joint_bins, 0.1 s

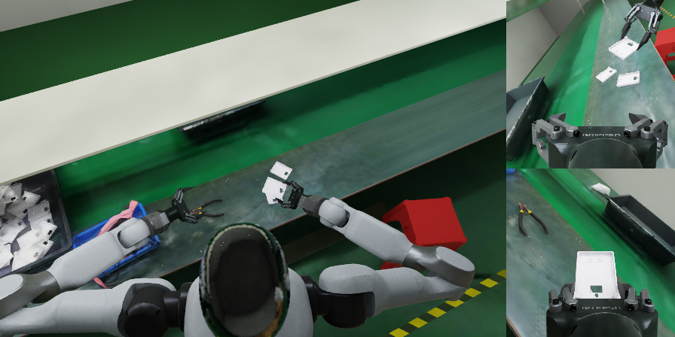R joints -41 20 -26 120 25 -22 -7, 464 -149 148, 63 51 -59, 78 -43 46, 67. L joints 112 -1 -37 -123 -33 -4 3, 424 167 197, 60 -65 -46, -79 -40 -47, 102. Camera -89 -10 1281, 51 -3 -86, -6 -100 0

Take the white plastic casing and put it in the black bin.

133 131 125 127 116 132 120 67 142 143 117 131 131 122 122 255
